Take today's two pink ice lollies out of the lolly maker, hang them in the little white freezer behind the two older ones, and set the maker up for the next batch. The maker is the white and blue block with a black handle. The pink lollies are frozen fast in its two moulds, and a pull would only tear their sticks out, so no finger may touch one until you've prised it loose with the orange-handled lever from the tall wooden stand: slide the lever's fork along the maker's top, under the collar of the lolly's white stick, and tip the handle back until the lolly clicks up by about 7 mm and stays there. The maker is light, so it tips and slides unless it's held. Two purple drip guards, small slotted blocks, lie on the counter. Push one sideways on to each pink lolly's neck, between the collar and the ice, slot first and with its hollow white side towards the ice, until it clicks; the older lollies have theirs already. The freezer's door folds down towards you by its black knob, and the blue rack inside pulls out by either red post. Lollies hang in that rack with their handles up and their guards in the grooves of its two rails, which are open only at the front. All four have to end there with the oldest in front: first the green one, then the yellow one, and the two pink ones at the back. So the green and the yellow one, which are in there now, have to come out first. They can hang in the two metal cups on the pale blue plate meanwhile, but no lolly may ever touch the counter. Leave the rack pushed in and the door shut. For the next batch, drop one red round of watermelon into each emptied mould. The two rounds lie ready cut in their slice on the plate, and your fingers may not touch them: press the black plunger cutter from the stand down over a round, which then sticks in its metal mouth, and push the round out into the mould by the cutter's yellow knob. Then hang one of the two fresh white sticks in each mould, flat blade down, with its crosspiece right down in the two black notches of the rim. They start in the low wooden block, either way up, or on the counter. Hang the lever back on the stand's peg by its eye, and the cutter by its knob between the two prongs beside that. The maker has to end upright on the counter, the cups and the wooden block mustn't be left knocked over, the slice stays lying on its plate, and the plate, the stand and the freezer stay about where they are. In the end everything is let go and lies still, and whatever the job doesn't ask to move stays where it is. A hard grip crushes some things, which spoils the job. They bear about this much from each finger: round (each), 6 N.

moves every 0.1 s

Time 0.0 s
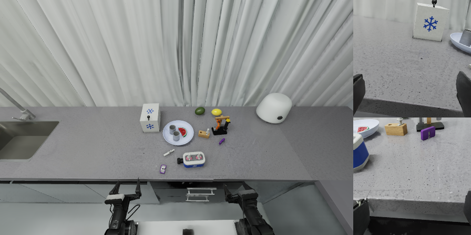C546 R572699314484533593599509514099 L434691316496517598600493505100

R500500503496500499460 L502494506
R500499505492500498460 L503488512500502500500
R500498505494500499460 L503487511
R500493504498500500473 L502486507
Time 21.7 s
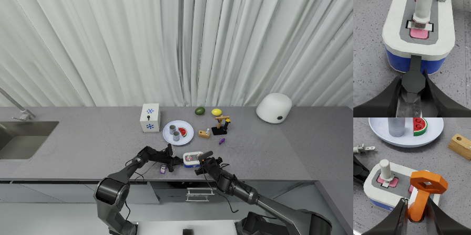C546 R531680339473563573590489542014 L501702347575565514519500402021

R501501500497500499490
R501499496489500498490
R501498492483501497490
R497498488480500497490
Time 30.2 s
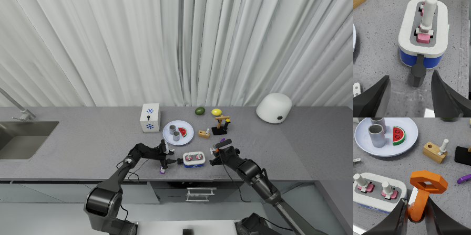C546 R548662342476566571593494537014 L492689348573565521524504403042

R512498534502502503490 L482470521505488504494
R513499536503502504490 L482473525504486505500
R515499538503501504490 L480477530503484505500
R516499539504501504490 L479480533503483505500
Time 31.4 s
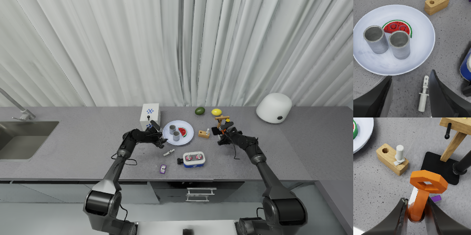C546 R566676376481573566591487540014 L477670369549573548564507424039

R504506538504501507490 L475483540507479501500
R502507538504501507490 L474482541508478501500
R500507538503501507490 L474480542509478500500
R499505535504502507490 L474479540510479500500
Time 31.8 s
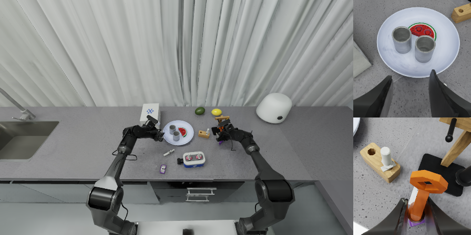C546 R567686387479575562589488544014 L472668377539573556578507437039

R499502533504502507490 L472476543511477499500
R499500531505502508490 L470473547513475499500
R499491523506503508490 L467471550514473498500
R498483514507504508490 L466469551515473497500
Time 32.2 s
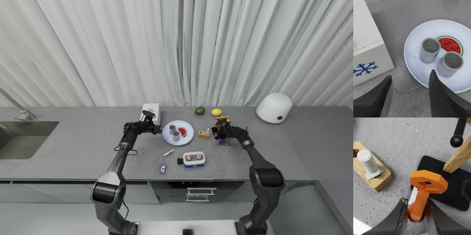C546 R567694394478577559588489547014 L465664387525572565591506458039

R498476508508505508490 L466469551516473496500
R498475506508505508490 L466469550517474496500
R498475505507505508490 L473471539517482498500
R498475504507505508490 L475475536516484499500
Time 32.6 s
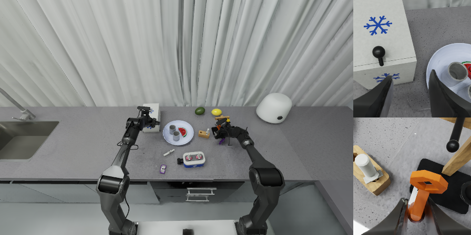C546 R567693395477576561588489546014 L459663396513569571598502480039

R498478503506504507490 L477477534516486500500
R498482502505503505490 L477477534516486500500
R498489501502502503490 L479476530516489502500
R499496500 L482476527515492502500
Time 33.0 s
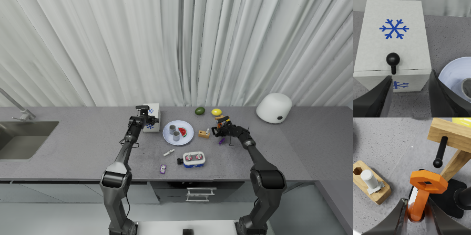C546 R567688396476572565590492542014 L454666402505568573600498495039

L484476524515494503500
L485475522515495504500
L486475521515495504500
L486474520515496504500
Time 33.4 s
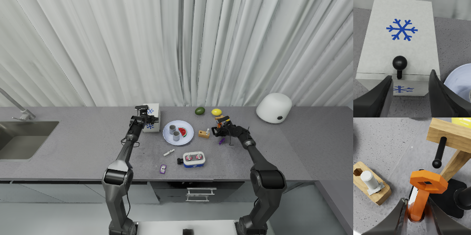C546 R567688396476572565590492542014 L452668405501568573600497501039

L487474520515496504500
L487473520515497504500
L488471518515498505500
L489469516515499506500
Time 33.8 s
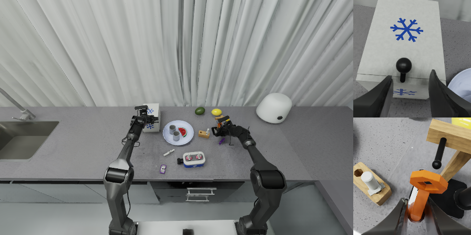C546 R567688396476572565591493542014 L451670407500569573600496505039

L490467514516500506500
L491467514516500506500
L492467513515500506500
L491468512515501506500
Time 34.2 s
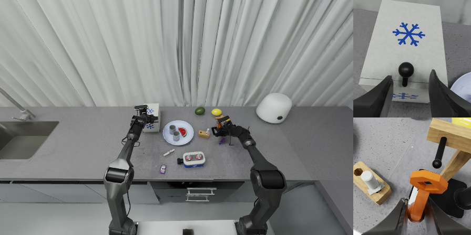C546 R567688396476572565590492542014 L450669408498567575600497505039

L493471511513501505500
L496475509511501503500
L498480505508501502500
L499486503505501501500
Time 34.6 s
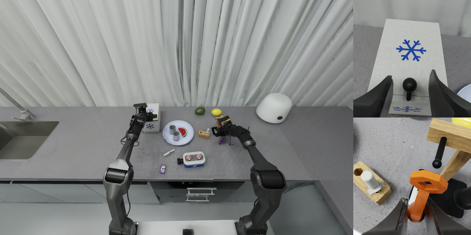C546 R567688396476572565590492542014 L449664410496560580600500505039

L500492502503500500500
L500497501
hold
hold
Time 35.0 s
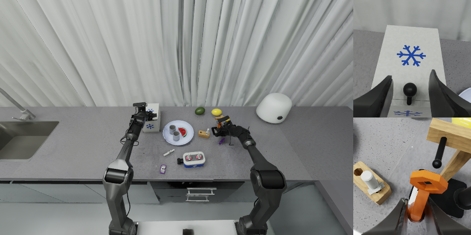C546 R567688396476572565590492542014 L449662411496558581600500505039

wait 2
R501502504 L501511499500501500500
R502504508500501500490 L501519499
R502505507 L500518499
R502507508 L500520503
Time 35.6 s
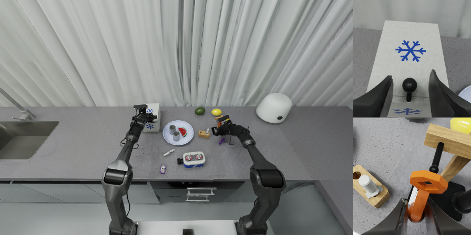C546 R567687397476571566591492542014 L449666411497558582600500503039

R501507509 L500518505
R501505509 L499516505
R501505505 L499517507499501500500
R501504503 L499518509
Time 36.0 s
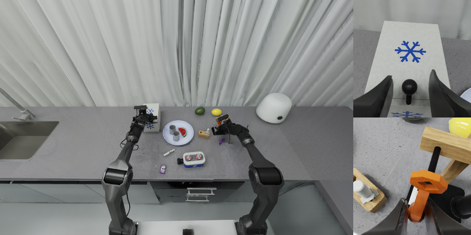C546 R567688400476571566591492541014 L449668412497556583600500503039

R500504501 L499518510
R500504501 L500517509
R500504501 L501512507
R500504501 L501508504
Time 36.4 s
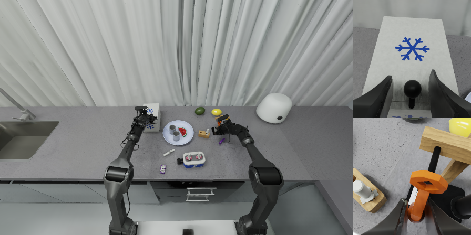C546 R567689400476572566591492541014 L448671414497557582600501503039

R500503501 L501506503
L501506502
R500500501 L501506502
R500499502 L501506502
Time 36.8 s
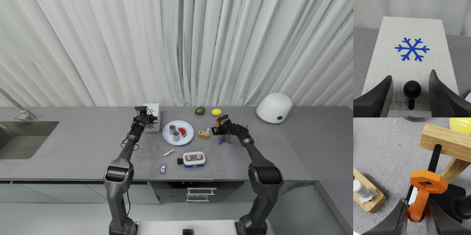C546 R567689400476572565591492541014 L448671414497557582600501503039

R500499503 L501505502499500499462
R500499504 L501503501499500500462
R499500503 L500501500500500500477
R499501503 L500501500500500500482
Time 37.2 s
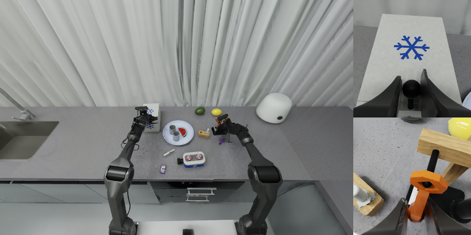C546 R567689401477572566591492541014 L449672414498558582600501503020

L500501500500500500482
L500501500500500500482
hold
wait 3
R500499502 L501503491498500500490
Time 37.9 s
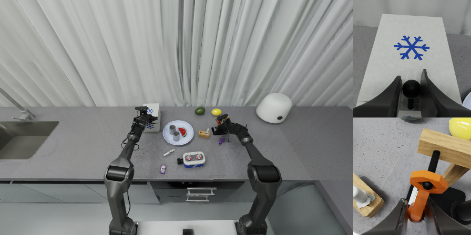C546 R567689402476572565591492541014 L449672414498558582600501503020

R500499505501499500490 L500505481495500500490
R499500508 L501509470492500500490
R499502510 L501514461490500500490
R499502508 L500519457488499500490
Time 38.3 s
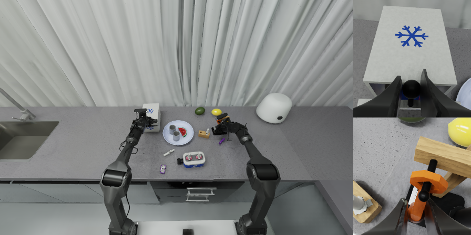C546 R567690404476572566591492542014 L449672407498560580600500502020

R499501504 L500523456487499500490
L500529458487499500490
L500533458486499500490
L500538460486499500490
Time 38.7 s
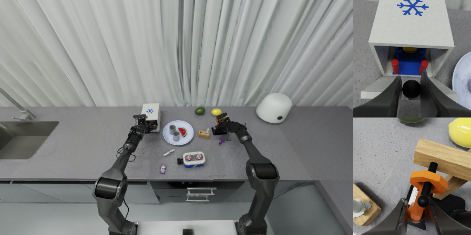C546 R567690405476572566591492542014 L449676395499566575600500502020

L500542462485499501490
L500546464485499501490
L499549466485499500490
L499552469485499500490
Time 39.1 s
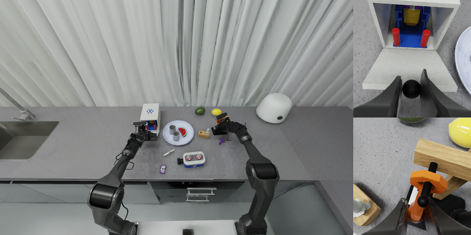C546 R567690405476572566591492542014 L449684384499572569600500502020

L499551474485499501490
L499544481487499501490
L499540485488499501490
L499538487489499501490
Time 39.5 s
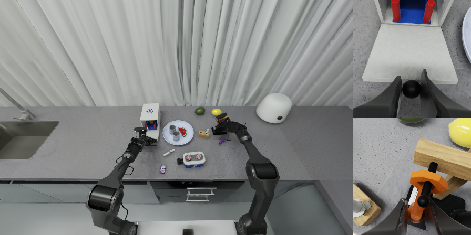C546 R567690405476572566591492542014 L450692379499577563600500502020

L499537488489499501490
L499534489490499501490
L500532491490499501490
L500530492491499501490
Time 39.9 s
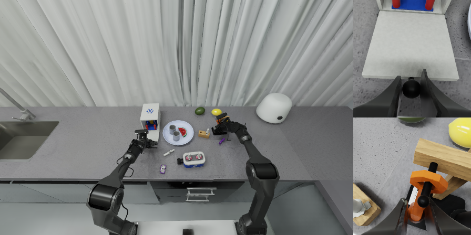C546 R567690405476572566590492542014 L450696377499580560600500502020

L500529493491499501490
L500530493491499501490
L500529494491499501490
L500527494491499501490
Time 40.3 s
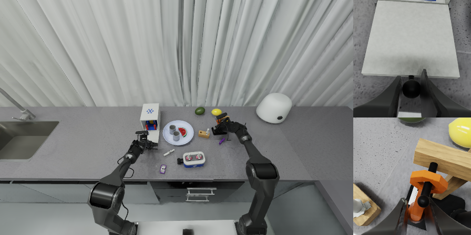C546 R567690405476572566590492542014 L450700376499582557600500502020

L500523495492499500490
L500519496494500500490
L499517497495500501490
L499516497495499501490
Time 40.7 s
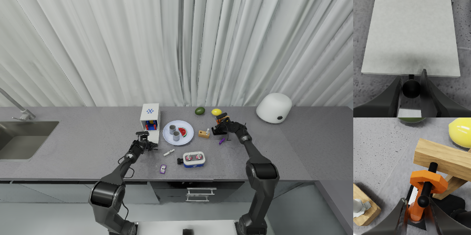C546 R567690405476572566590492542014 L450701375499583556600500502020

L499515497495499500490
L500515497495500501490
L500513497496500501490
L499510498497500501490
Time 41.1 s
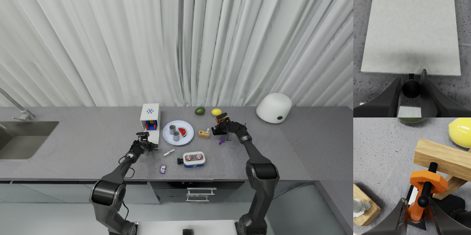C546 R567690405476572566590492542014 L450704375499584554600500502020

L499507498
L500504499
L500502499
hold
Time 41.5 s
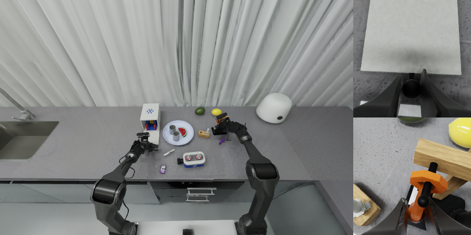C546 R567690405476572566590492542014 L450705375498585553600500502020

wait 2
R500500500 L500500500500500500518
R500501500 L500501500500500500518
L500501500500500500513
hold
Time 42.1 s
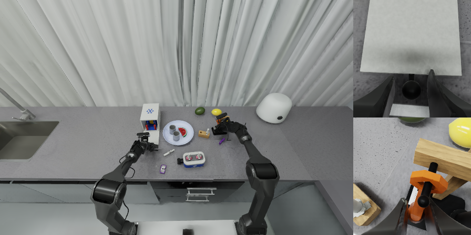C546 R567690405476572566590492542014 L450705375498585553600500502035

R501501500500500500524
R501501500500500500524
R501501500500500500518
hold
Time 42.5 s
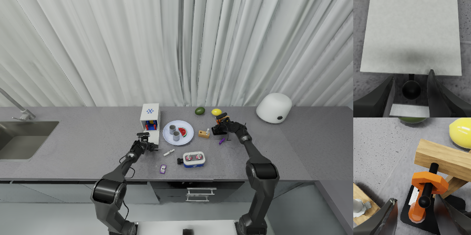C546 R567690405476571566590492542037 L450705375498585553600500502035

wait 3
L500491498
L500483497
R503496495 L501470503502501500500
R504491490 L503457511505502499500
